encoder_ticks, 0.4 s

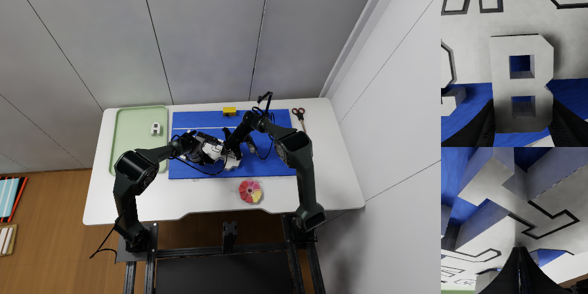R joints 22 129 -85 39 58 71, 339 -32 57, -17 51 -84, -95 -32 0, 0. L joints -38 110 -64 6 37 -16, 306 80 64, 18 -8 -98, -45 -89 -1, 40. Camera -169 14 1057, 47 -3 -88, -6 -100 0
2300,3512,1080,2492,2702,2861,0,1621,3304,1317,2113,2472,1869,40

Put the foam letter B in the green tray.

2302,3539,1100,2477,2688,2858,0,1622,3295,1311,2113,2477,1872,20
